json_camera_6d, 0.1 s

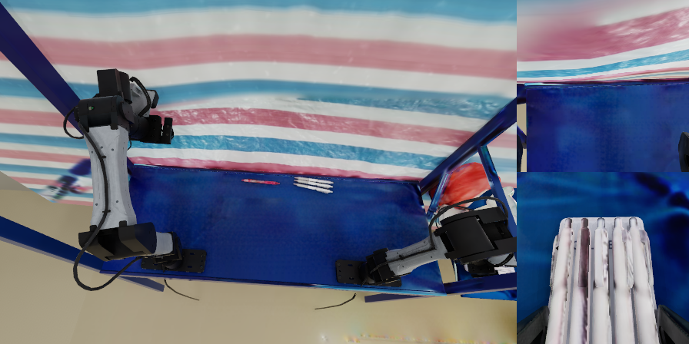R 741 293 896, 77 40 50, -13 87 -48, 69. L -289 -107 760, 3 1 100, 100 7 -3, 98. Camera 924, 2 -48 -88
{"right": {"position": [0.741, 0.293, 0.896], "rotation": [0.627, -0.300, -0.719, -0.133, 0.868, -0.478], "gripper": 0.069}, "left": {"position": [-0.289, -0.107, 0.760], "rotation": [0.068, -0.998, 0.007, 0.997, 0.068, -0.032], "gripper": 0.098}}

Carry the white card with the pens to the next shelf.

{"right": {"position": [0.728, 0.306, 0.908], "rotation": [0.656, -0.292, -0.696, -0.135, 0.862, -0.489], "gripper": 0.058}, "left": {"position": [-0.289, -0.108, 0.760], "rotation": [0.068, -0.998, 0.006, 0.997, 0.068, -0.032], "gripper": 0.098}}
